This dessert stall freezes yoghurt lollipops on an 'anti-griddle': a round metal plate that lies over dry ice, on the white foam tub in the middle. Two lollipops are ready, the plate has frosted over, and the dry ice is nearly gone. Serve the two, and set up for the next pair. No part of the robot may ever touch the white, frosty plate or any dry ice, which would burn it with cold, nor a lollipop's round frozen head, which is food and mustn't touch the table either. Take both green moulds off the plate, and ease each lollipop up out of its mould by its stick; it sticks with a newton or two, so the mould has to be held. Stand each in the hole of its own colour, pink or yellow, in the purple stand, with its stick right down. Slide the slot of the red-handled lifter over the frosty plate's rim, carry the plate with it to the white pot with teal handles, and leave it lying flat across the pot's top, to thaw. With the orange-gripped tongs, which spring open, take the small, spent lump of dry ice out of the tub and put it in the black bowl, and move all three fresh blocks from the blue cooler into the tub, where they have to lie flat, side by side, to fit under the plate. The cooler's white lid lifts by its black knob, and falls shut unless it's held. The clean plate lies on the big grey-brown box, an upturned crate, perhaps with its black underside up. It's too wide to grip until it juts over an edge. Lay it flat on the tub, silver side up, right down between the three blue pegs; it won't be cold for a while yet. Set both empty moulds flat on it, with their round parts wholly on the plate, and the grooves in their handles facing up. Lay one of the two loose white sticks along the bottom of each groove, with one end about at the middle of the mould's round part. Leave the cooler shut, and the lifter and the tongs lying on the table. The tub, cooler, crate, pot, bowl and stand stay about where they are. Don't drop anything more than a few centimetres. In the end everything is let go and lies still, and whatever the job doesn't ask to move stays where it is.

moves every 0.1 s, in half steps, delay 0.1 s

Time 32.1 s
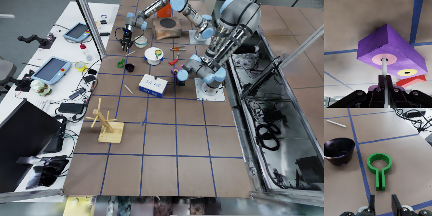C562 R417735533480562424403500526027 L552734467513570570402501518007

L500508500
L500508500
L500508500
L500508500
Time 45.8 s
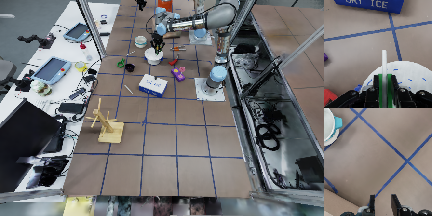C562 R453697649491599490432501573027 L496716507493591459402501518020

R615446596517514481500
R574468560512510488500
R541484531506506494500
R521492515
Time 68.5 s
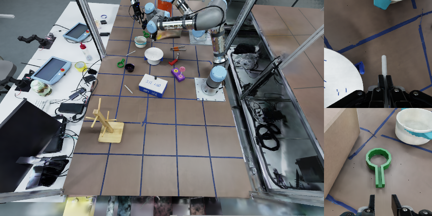C562 R448734648534571438412500452027 L493715551516597518535477591007

L644454369479474463493
L636458384481476467493
L611466406485480472493
L578476437489486482493
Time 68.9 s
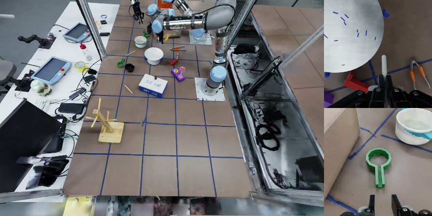C562 R448734648534571438412500452027 L510710535529595512521481596007

L547484462494492488493
L525490481496496494493
L512494490
L506496496
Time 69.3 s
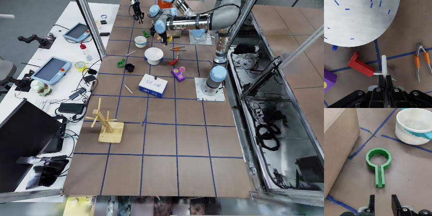C562 R448734648534570438412500452027 L517708529534593511516483597007

L502496498
hold
hold
hold
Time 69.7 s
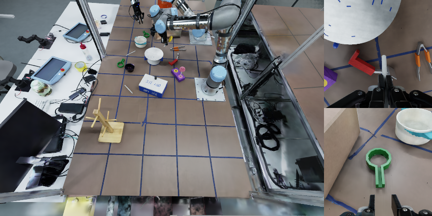C562 R448734648534570438412500452027 L518708529535593510515484597007

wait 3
L507520468496494494493
L532562389487482474493
L579610297478466449493
L576600311480470453493
L625614272478460435493
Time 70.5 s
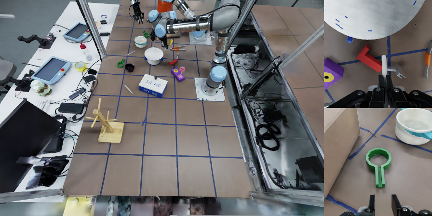C562 R448734648534570438412500452027 L521714518542590509508487599007

L603580331484470450493
L632576326484466442493
L625558358488470448493
L599540397493478460493
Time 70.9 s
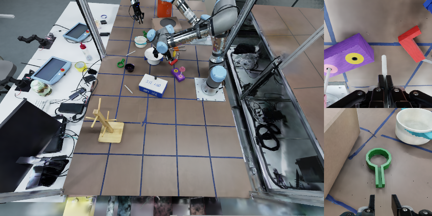C562 R448734648534570438412500452027 L534725494560579509491495600007

L568526434495486474493
L541514465498492486493
L521506483500496494493
L512504492
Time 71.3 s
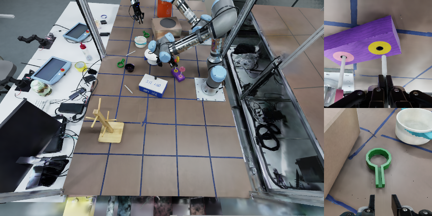C562 R448734648534570438412500452027 L543729485569571512484499599007

L506502496
L504502498
hold
hold
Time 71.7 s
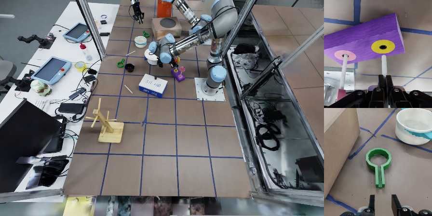C562 R448734648534570438412500452027 L544729484570570513483499599007

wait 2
L498504500
L500510500500500498493
L500514500
L502516500
L502514500
L502510500
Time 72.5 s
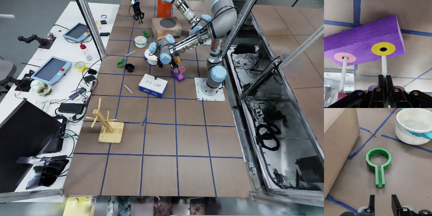C562 R448734648534570438412500452027 L544730484570570513483499599007

L500506500
hold
L500506500
L500508500
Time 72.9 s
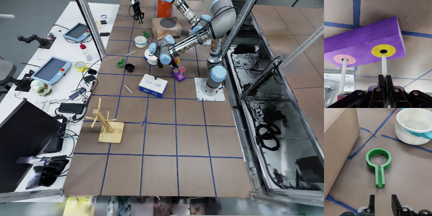C562 R448734648534570438412500452027 L544731484570570513483499599007

L500510500
L500510500
L500510500
L500510500
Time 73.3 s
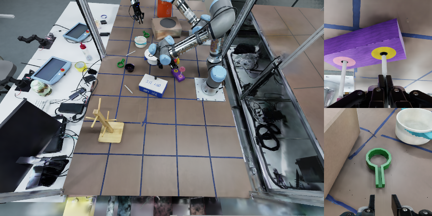C562 R448734648534570438412500452027 L544732484571570513483499599007

L500508500
L500508500
L500508500
L500508500
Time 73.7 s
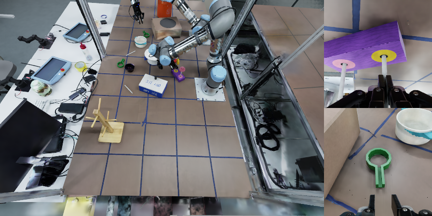C562 R448734648534570438412500452027 L544734484571570513483499599007

L500508500
L500506500
L500506500
L500506500
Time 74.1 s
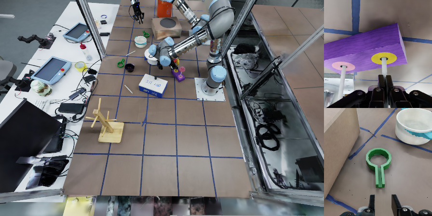C562 R448734648534570438412500452027 L544735484571570513483499599007

L500506500
L500506500
L500506500
hold
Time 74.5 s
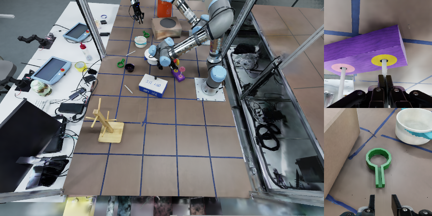C562 R448734648534570438412500452027 L544736484571570513483499599007

hold
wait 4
L500506500
L500514500
L500520500
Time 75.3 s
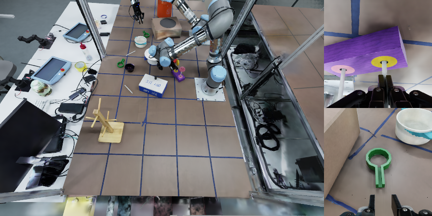C562 R448734648534570438412500452027 L544736484571570513483499599007

L500526500
L500520500
L500514500
L500508500500500498521
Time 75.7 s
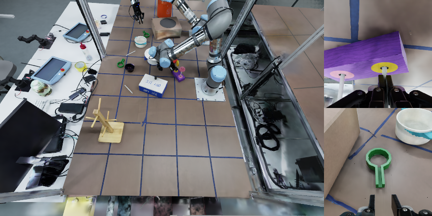C562 R448734648534570438412500452027 L544739484571570513483499599007

L500504500500500498521
L500502500500500498521
L500500500500500500521
L490500498500500500516
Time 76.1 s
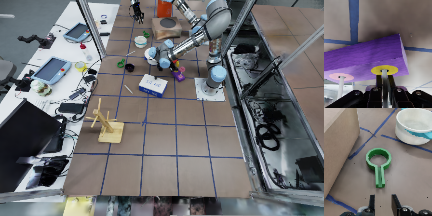C562 R448734648534570438412500452027 L544740484571569513483499599020

L482500497
L474500495
L470500495
L472498495
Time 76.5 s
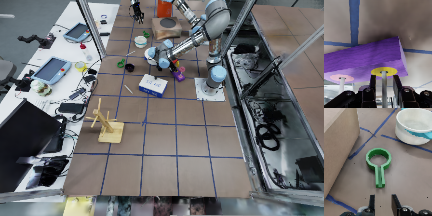C562 R448734648534570438412500452027 L543740483571569513483499599028

L474496495
L476494495
L478494495
L480494495
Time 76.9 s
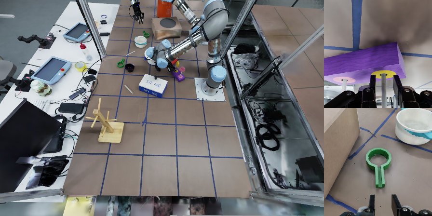C562 R448734648534570438412500452027 L539739483571569513483499599028

L480486495
L480480495
L480474497
L480470497
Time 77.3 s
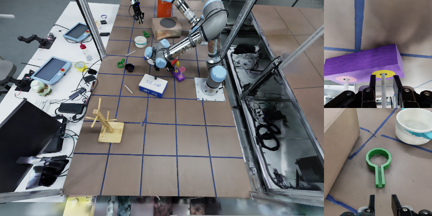C562 R448734648534570438412500452027 L537738482571569513483499599028

L486474496
L490482498
L494488498
L496492498
